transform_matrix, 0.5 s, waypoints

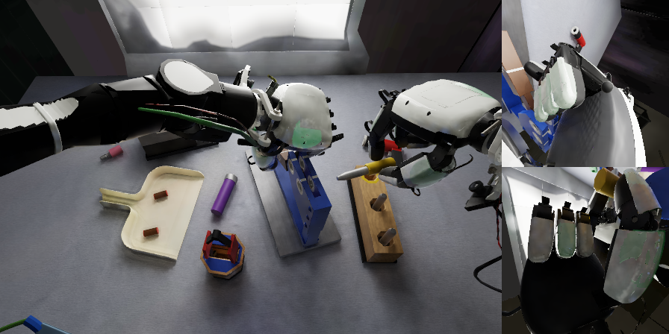R 414 -147 135, -9 79 -60, -97 -21 -13, 14, tips 47 91 67, 47 52 70, 23 73 8, 36 71 -7, 49 71 -22. L 474 -18 77, -17 -5 -98, 25 -97 1, 29, tips 28 -101 76, 28 -44 79, 18 -73 13, 35 -70 1, 50 -70 -13. Camera 166 30 500, 57 2 -82, -2 -100 -4
right matrix: 0.230 -0.969 -0.086 0.414 -0.571 -0.206 0.795 -0.147 -0.788 -0.134 -0.601 0.135; gripper: 0.014; thumb: 0.047 0.091 0.067; index: 0.047 0.052 0.070; middle: 0.023 0.073 0.008; ring: 0.036 0.071 -0.007; little: 0.049 0.071 -0.022
left matrix: 0.954 0.246 -0.174 0.474 0.241 -0.969 -0.051 -0.018 -0.181 0.007 -0.983 0.077; gripper: 0.029; thumb: 0.028 -0.101 0.076; index: 0.028 -0.044 0.079; middle: 0.018 -0.073 0.013; ring: 0.035 -0.070 0.001; little: 0.050 -0.070 -0.013

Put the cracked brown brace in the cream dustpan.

right matrix: 0.231 -0.969 -0.086 0.414 -0.571 -0.207 0.795 -0.147 -0.788 -0.134 -0.601 0.135; gripper: 0.000; thumb: 0.047 0.092 0.067; index: 0.047 0.051 0.070
left matrix: 0.950 0.250 -0.186 0.472 0.246 -0.968 -0.048 -0.020 -0.192 0.000 -0.981 0.076; gripper: 0.000; thumb: 0.029 -0.094 0.074; index: 0.028 -0.050 0.077
